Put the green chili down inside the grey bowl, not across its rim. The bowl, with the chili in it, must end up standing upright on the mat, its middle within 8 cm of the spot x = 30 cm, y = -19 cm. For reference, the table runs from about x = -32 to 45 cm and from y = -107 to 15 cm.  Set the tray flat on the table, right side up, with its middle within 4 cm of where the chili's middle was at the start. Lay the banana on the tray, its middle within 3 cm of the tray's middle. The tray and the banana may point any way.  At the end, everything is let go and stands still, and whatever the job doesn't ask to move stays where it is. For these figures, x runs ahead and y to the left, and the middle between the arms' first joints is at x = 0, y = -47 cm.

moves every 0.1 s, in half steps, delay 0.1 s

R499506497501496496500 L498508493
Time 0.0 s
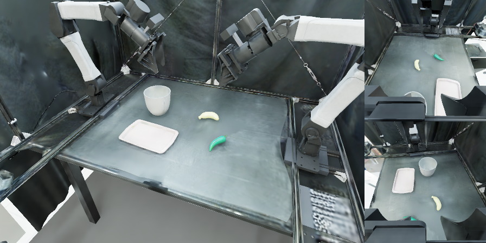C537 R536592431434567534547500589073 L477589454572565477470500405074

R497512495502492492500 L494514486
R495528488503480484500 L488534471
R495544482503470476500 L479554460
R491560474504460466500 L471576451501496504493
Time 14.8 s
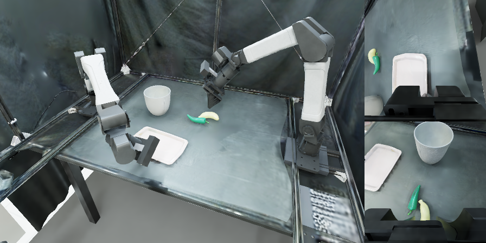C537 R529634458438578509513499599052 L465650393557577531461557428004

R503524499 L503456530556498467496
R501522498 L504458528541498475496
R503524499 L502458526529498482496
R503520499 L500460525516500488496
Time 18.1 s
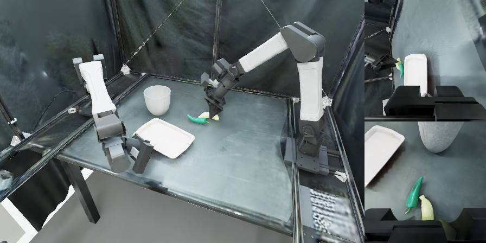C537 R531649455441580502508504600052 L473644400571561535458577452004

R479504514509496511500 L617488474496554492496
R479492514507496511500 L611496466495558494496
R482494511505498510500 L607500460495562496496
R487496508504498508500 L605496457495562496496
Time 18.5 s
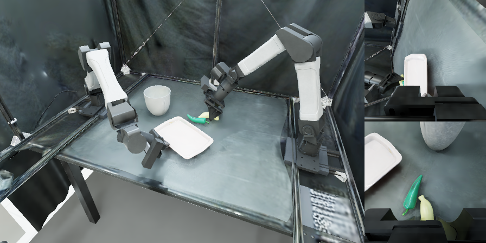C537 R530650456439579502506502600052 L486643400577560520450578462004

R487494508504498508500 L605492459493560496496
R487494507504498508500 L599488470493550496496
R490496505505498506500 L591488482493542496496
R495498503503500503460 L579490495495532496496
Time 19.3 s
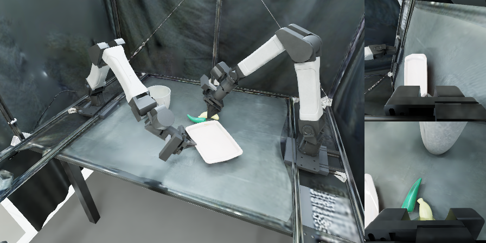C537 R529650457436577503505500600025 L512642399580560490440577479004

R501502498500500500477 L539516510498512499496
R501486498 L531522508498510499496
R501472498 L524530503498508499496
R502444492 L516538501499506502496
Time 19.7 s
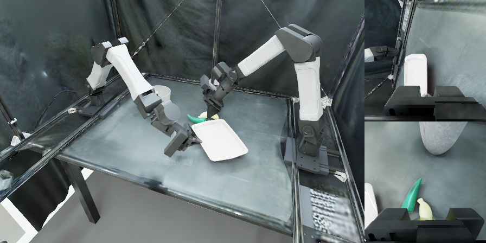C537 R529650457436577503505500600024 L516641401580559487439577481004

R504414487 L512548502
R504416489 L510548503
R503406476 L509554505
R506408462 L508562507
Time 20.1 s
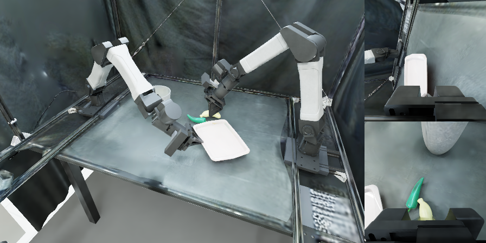C537 R530644456437578503505501600024 L516641400580558485440578481004

R518418436 L508566507
R525432413 L506570508
R537450402495502494490 L505568510
R540460404494504492490 L505566510
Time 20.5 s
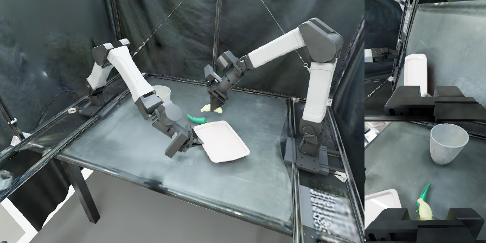C537 R531634446434575502502498600024 L517643399580558485440578481004

R539462414496504492490 L505564510
R538462424498506493490 L503562511
R534466437497508495490 L502562513503502505496
R531472447497508495490 L502560513503502505496
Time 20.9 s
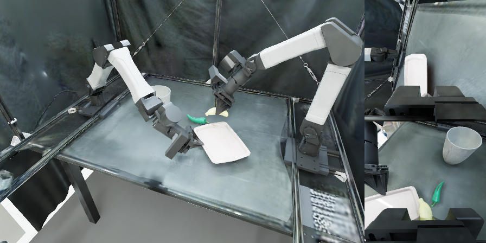C537 R534630435434575501500499600024 L517643399580557484440578480004

R528478456496508492490 L502562513505500506496
R527482460498508493490 L502560515505500506496
R525484466498506493490 L500556515506500506496
R527484468497506495490 L496538511505500506496
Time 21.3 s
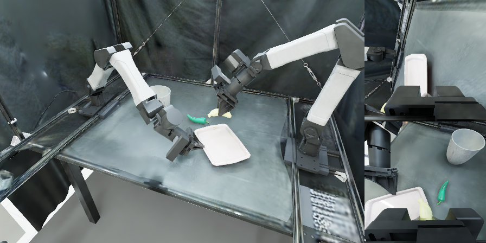C537 R536628429435576501500499600024 L517649400579559485439577482004

R525484472497506495490 L499512502
R525484472497506495490
R523482472499506496490
R520484475499506496490
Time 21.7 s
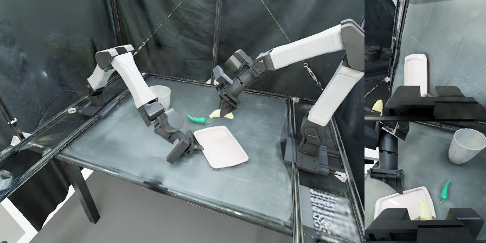C537 R537627427435576501501500600024 L517650401579560486439577483004

R521486481499506496490
R519490487497506495490
R518492489497506495490
R518492489497506495490
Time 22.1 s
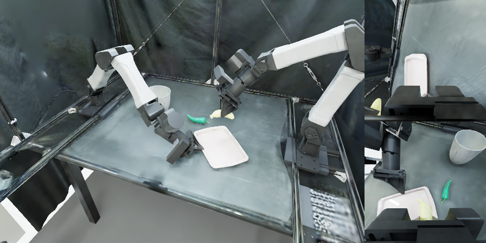C537 R537626426435576501501499600024 L517650401579560486439577483004

R518490489499506496490
R516492490499504496490
R511494493
R506500495
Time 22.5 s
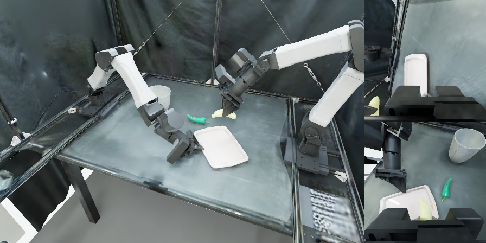C537 R539625425436577502503500600024 L517650401579560486439577483004

hold
hold
hold
R497498503
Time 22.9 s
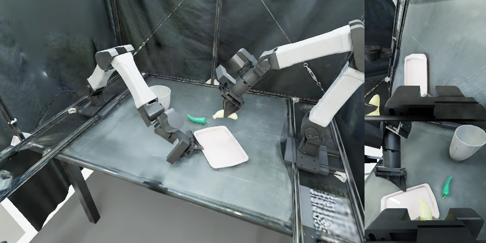C537 R540625424437578502503500600024 L517650401579559486439577482004

R497498501
R497498501
R497498501
R497498501
R497498501
R497498501
R497498501
hold
hold
R497498501
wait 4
L500502500
R494504494 L504500501500502500520
R492512487 L506498502500502500520
R484528470 L507492504500500500518
R480546458 L499498502501504504500
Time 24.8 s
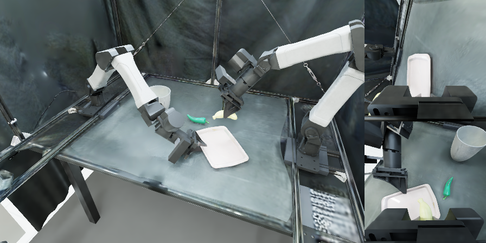C537 R539626422437577501501500600024 L519649401581557487441578481024

R476560451 L484494497501504504500
R469562451501508503490 L468490494500504506500
R466568460501510503490 L446480498497500510500
R466572467501512503490 L425472504494494513500
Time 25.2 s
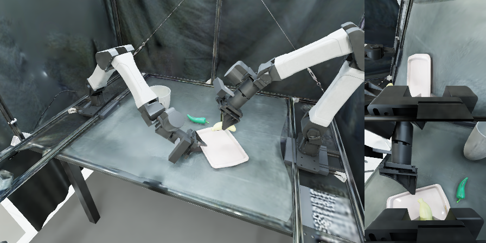C537 R536635411437578498498501600024 L518649401581557487441578480023

R474572483501512503490 L403456514490488520500
R478568495503512505490 L395442522486482525500
R482548505503510505490 L418440523488484519500
R483534507503508505490 L428428530484480518505
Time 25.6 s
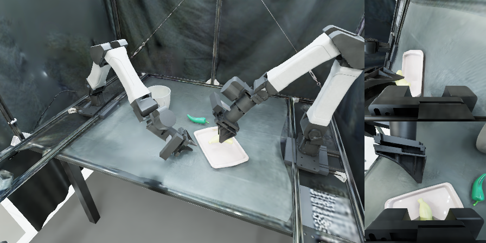C537 R535646408438579500500501600024 L506647402575565488434570472023

R483524507503506505490 L427420534480476517505
R488522505501504504490 L427422534480478517500
R497524503 L420414534478478516500
R502522501 L415414532478476518500
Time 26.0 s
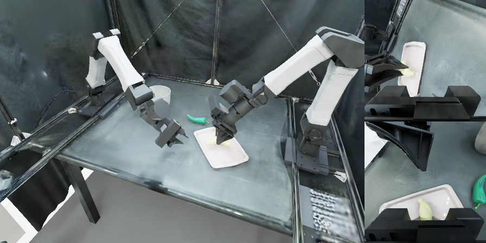C537 R532647409436577501501500600024 L498640406570571491433561458027

R502518501 L417422533479478519500
R504518501 L414422534479478521500
R504518501 L408424538479476521500
R504520501 L413430538481478521500
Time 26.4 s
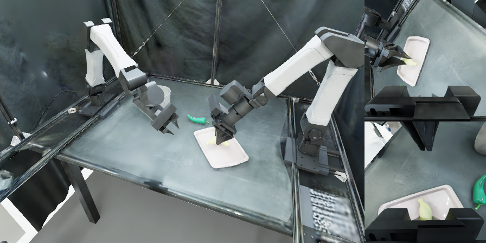C537 R532647409435576501501500600024 L489632410564576492434549443027

R506518502 L408428538481478521506
R504510501 L406428540480476523506
L420438534484482518500
L420436534483482516500
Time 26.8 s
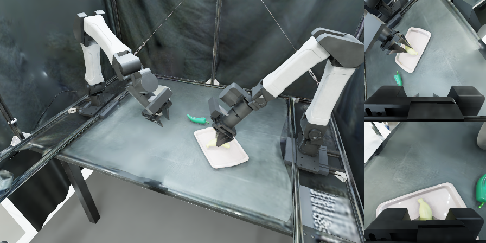C537 R533649409436577501502501600024 L479625414556582493437537431033

L421436532483482516500
R500502500501502498531 L417438533481482515500
R502500501501500498531 L416440535481482515500
R501490498500500500529 L420450534483484514505
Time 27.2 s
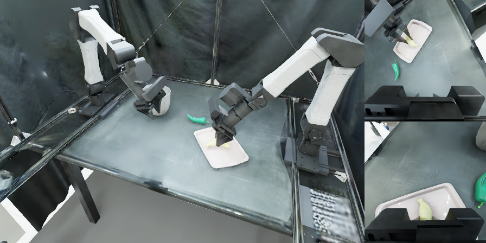C537 R533649409436577502503500600046 L471619417551586491442526422033

R501478498500500500508 L425460533485486514505
R500448500 L429470532488488513505
R500420500 L434476530490490512500
R496418501 L448476526492494506500
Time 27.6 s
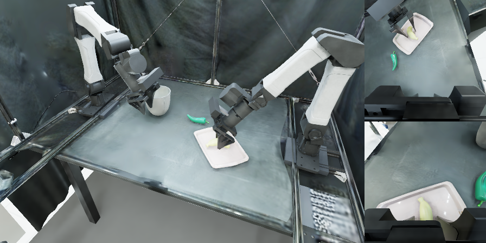C537 R534647409438578502503501600054 L464617420546588490448517417038

R485408516499504496500 L453478523492494504500
R489416528497508484500 L454478521491494503500
R487434548494514473500 L456482522491496503500
R487460567492520466500 L458484520491496503500
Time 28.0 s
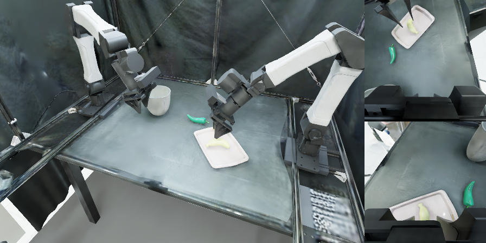C537 R527632412436577503505500600054 L459617422543590490451513414038

R496500574489524455500 L462486520491496501500
R505518573488524452500 L466488516491496501500
R501518570488524452500 L470488516492498500500
R497512570488524457500 L472488514492498500500
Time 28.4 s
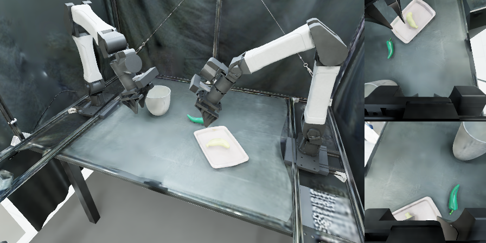C537 R521634425452588507518502598054 L456619424540591489453510412038

R492508573488524458500 L477486514490498497500
R494510572488524458500 L480484511490498497500
R511504545491516468500 L485480508491500495500
R518504537491516468500 L488476505490500493500
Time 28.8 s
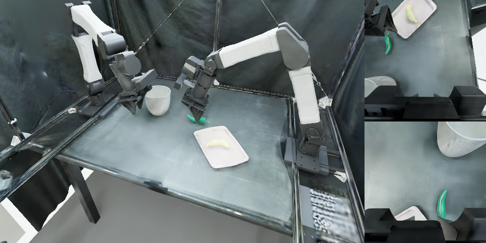C537 R514637438467594508529502596054 L454621425537592489455508411038

R520500529491514470500 L489478507492500493500
R503498539492514472500 L489478507492500493500
R511498533493512477500 L492476506492500493500
R519496525492512479500 L492476506492502493500
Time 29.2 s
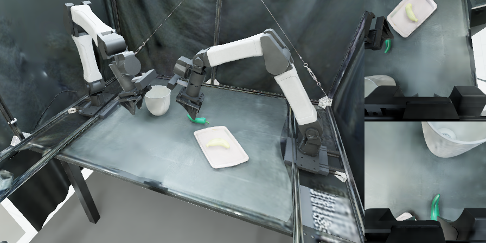C537 R511639444477597508535501594054 L453621425537592489455507411038

R521494519492510479500 L492476506492502491500
R515492519493510481500 L492476506492502491500
R514494517495508484500 L494476505492502491500
R519494514493508483500 L500482500494502494500
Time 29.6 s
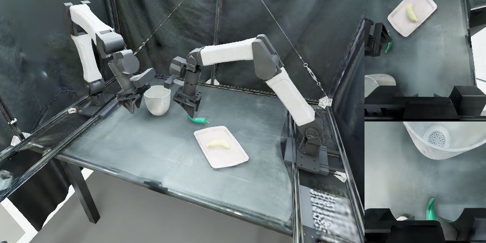C537 R511639447482598507539500592054 L452619426538591487456506411038

R519494514493508483500 L503492499
R516494517494508486500
R519494514494506486500
R521492507495506488500
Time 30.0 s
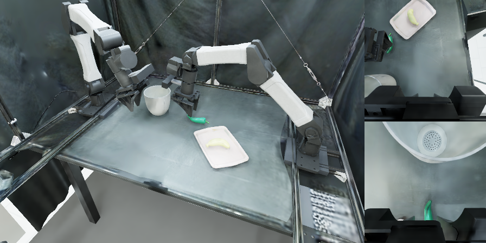C537 R510639450487599506541500591054 L452618426540591486456505411038

R522492503495504490500
R523490499497504491500
R518490502496502492500
R514490502497502495500
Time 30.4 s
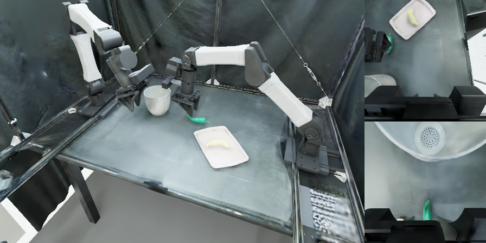C537 R511639450489599506542499591054 L452618425540590485455505411038

R513492504
R511494504
R510496503
R504496501
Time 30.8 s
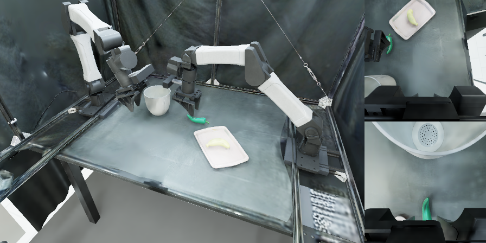C537 R512638450491599505543500590054 L452618425540590485455505411038

hold
hold
hold
hold
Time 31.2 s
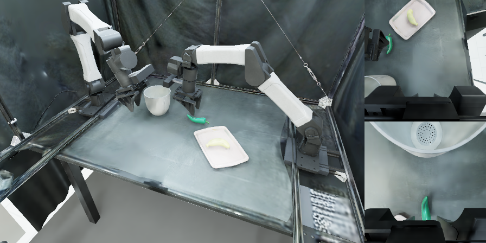C537 R513638450491600505543500590054 L452618425540590485455505411038

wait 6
R496504501503500505500
R496506501505500510500
R493524502507500517500
R491524503511500524500
R475514513516500530500
R458506520517500533500
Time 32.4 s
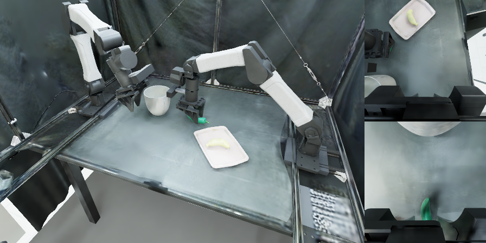C537 R518650447495600503543500590054 L452618425540590485455505411038

R452498525515500532500
R461496519513500525500
R462496520511500524500
R462496520512500523500
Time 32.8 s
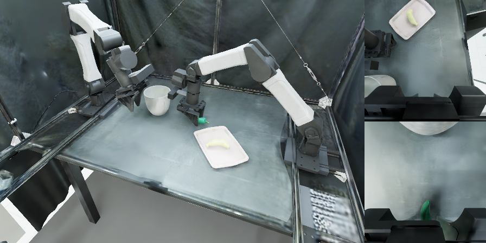C537 R517651448491599505543500590054 L452618425540590485455505411038

R462496520512500523500
R462496520510500522500
R462496520510500522500
R462496520510500522500
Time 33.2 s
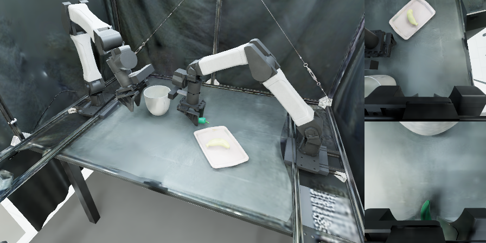C537 R517651448490599505543499590054 L452618425540590485455505411038

R462498520510500522500
R462496520510500522500
R462498520510500522460
R462498520510500522460
R467500517509500518460
R474500515508500515479
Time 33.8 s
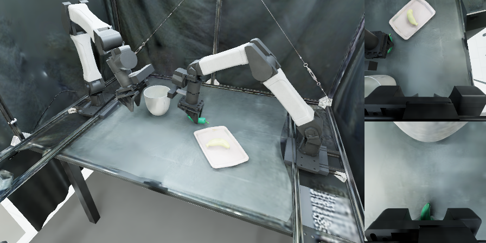C537 R515651448487599506542500591020 L452618425540590485455505411038

R474494515508500513481
R474490515508500513481
R474464515508500515481
R474440515508500515490
R458408520512502523490
R445376529514502528490
R426360536520502538490
